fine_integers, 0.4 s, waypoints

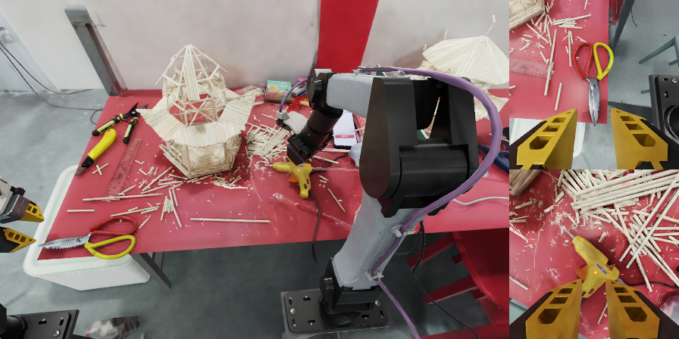R 353 -294 76, 16 14 -98, 59 -81 -2, 26. L 180 295 88, 3 -61 -79, -100 -7 1, 40. Camera -83 -118 589, 61 -8 -79, -9 -100 4
35292,-29421,7649,-28919,-9452,-2968,2609,17982,29511,8786,19087,-17828,6449,3956

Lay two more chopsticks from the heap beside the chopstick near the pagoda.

45036,-31779,6494,-30758,-3772,-3203,2754,17988,29489,8803,19074,-17819,6464,4038
